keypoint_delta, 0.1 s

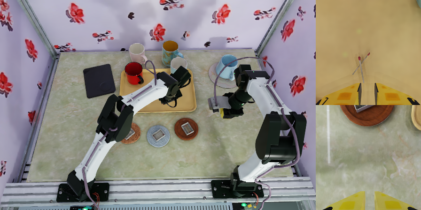R 277 835 446, -26 96 -3, -11 0 99, 9. L 50 899 570, 0 92 39, 92 -16 36, 14. Camera 955, 0 86 51, 100 0 0

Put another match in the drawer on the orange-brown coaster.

R500500500500500504501500495 L508508499486504497480501488
